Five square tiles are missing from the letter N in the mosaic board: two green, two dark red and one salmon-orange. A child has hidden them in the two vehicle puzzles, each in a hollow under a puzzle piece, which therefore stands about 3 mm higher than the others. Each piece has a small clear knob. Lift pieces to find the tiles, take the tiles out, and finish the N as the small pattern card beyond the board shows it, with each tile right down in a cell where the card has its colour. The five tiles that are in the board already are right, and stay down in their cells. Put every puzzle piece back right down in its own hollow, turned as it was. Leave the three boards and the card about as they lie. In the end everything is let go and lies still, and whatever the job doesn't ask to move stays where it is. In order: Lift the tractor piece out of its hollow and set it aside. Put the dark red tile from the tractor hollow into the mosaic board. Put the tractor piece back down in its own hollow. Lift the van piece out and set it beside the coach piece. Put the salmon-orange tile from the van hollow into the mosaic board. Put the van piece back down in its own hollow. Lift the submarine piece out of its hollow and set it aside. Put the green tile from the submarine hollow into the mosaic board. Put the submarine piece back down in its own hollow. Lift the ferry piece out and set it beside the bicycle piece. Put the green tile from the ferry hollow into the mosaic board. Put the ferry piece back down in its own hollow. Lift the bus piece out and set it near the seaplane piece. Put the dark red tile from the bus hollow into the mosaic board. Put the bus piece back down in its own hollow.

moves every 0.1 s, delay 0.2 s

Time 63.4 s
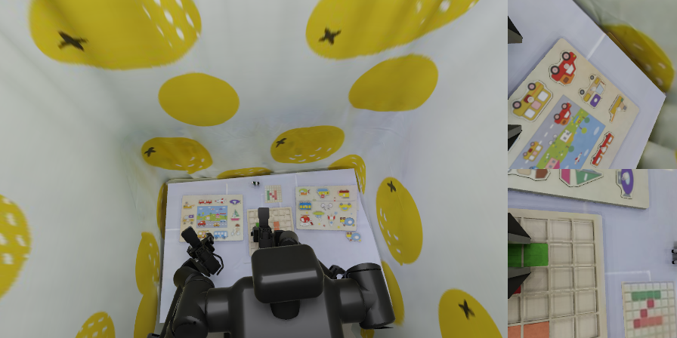C565 R498807314490590542599510503023e572758244 L430792299465582545579500561079e422736195

hold
R500500500499500500514
R500500500499500500512
R500499501500500500510
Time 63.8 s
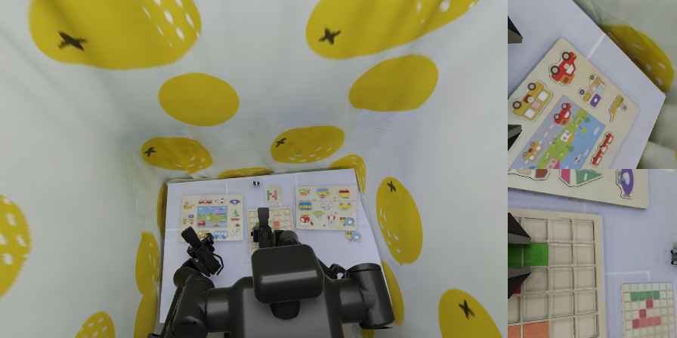C565 R498807314490590542599510503029e573758246 L430792299465582545579500561079e422736195

Re507499507
R500491500500500500513e508499509
R500484500501500500512
R498478501501500501521
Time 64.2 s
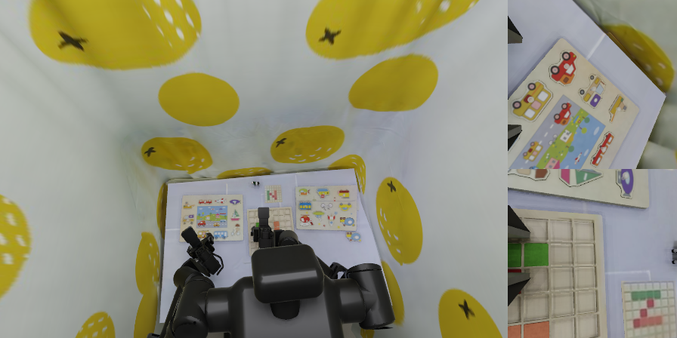C565 R498806314491591541600509503038e573758247 L430792299465582545579500561079e422736195

R498478500500500501515
R499486501500500501510
R499494501e503500505
Re503499505
